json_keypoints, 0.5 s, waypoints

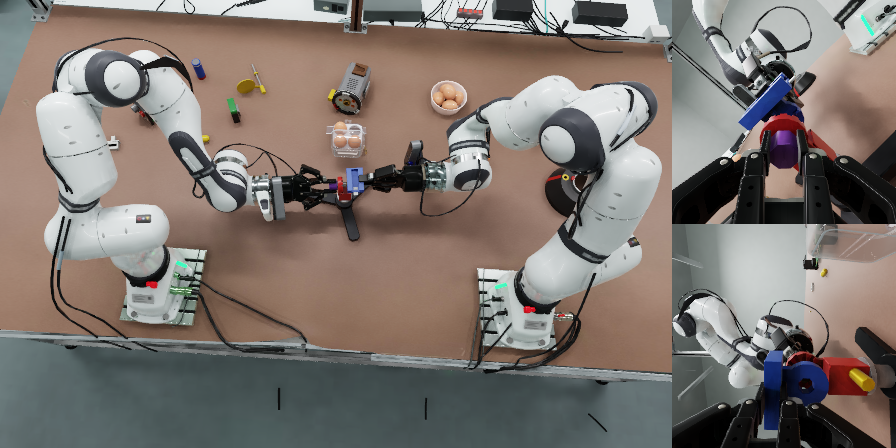R 261 -43 170, -10 99 1, 1 1 -100, 17. L 254 42 136, 11 -99 3, -68 -10 -72, 26. Camera -302 10 1276, 36 1 -93, 6 -100 1
{"right": {"points": [273.5, -162.6, 169.0, 261.0, -43.5, 189.1, 261.2, -43.0, 151.8]}, "left": {"points": [239.9, 161.4, 132.3, 237.8, 39.8, 119.7, 269.5, 44.7, 153.2]}}

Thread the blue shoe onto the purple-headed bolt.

{"right": {"points": [274.8, -151.1, 165.1, 261.0, -32.1, 178.1, 261.0, -31.7, 157.5]}, "left": {"points": [239.0, 159.5, 130.5, 245.7, 39.5, 123.4, 259.7, 41.1, 137.9]}}
